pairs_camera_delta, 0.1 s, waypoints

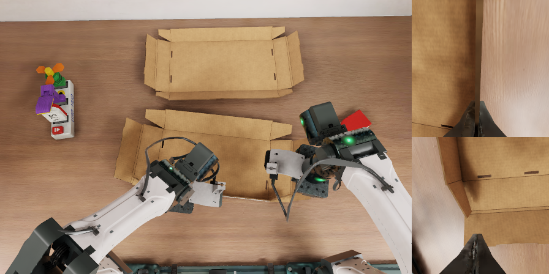R 211 99 769, -12 33 94, 21 -91 35, 0. L -59 137 848, -1 20 98, -11 97 -20, 3. Camera 886, -1 -35 -94

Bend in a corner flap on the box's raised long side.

R: position x=+0 y=+1 z=-1 rotation rx=-0.3 ry=+0.4 rz=-0.5 | L: position x=+6 y=-1 z=+8 rotation rx=-7.6 ry=+2.5 rz=+4.8 grip=-3
